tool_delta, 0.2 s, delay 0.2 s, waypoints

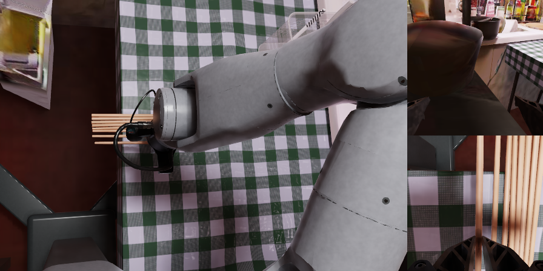R 164 815 122, 0 100 -1, -5 1 100, 5. L -389 679 68, 31 30 90, 95 -3 -32, 83. Camera 857, 31 94 16, 95 -31 0

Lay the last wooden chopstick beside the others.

R502506522500500500495
